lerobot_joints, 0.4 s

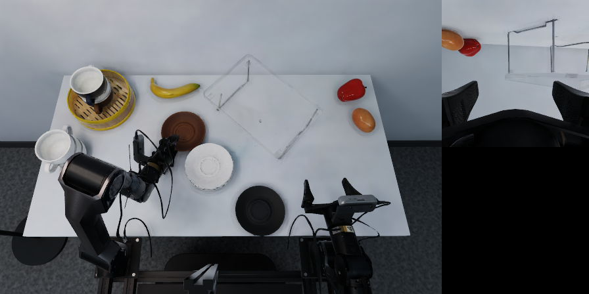R joints 1 1 3 2 19 -5, 180 -292 144, 95 2 -31, -4 100 -4, 100. L joints -23 111 -20 0 -61 -91, 345 156 38, 82 -34 -46, -43 17 -89, 49. Camera -6 -1 881, 37 0 -93, 0 -100 0
{"right_j1.pos": 1.4, "right_j2.pos": 0.9, "right_j3.pos": 2.6, "right_j4.pos": 2.1, "right_j5.pos": 18.8, "right_j6.pos": -4.6, "right_grip.pos": 100, "left_j1.pos": -22.8, "left_j2.pos": 110.7, "left_j3.pos": -20.2, "left_j4.pos": 0.4, "left_j5.pos": -60.9, "left_j6.pos": -91.2, "left_grip.pos": 49}

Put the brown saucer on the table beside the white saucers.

{"right_j1.pos": 1.4, "right_j2.pos": 0.9, "right_j3.pos": 2.6, "right_j4.pos": 2.1, "right_j5.pos": 18.8, "right_j6.pos": -4.6, "right_grip.pos": 100, "left_j1.pos": -22.8, "left_j2.pos": 107.3, "left_j3.pos": -16.1, "left_j4.pos": 0.4, "left_j5.pos": -60.4, "left_j6.pos": -90.9, "left_grip.pos": 50}
